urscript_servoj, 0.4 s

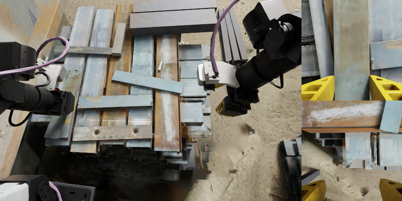R joints 17 96 71 -60 -24 -77, 278 -124 99, -6 41 -91, 100 9 -2, 61. L joints 7 71 38 -39 2 5, 244 300 53, 31 -1 -95, 2 -100 1, 39. Camera 52 -2 554, 41 9 -91, 11 -99 -5
servoj([0.2987, 1.6743, 1.2311, -1.0495, -0.4183, -1.3415]) # right
rq_move(91) # right
servoj([0.1149, 1.2337, 0.6611, -0.6817, 0.0422, 0.0869]) # left
rq_move(150) # left

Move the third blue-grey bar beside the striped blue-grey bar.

rq_move(87) # right
servoj([0.1127, 1.2392, 0.5757, -0.4862, -0.0220, -0.0256]) # left
rq_move(255) # left
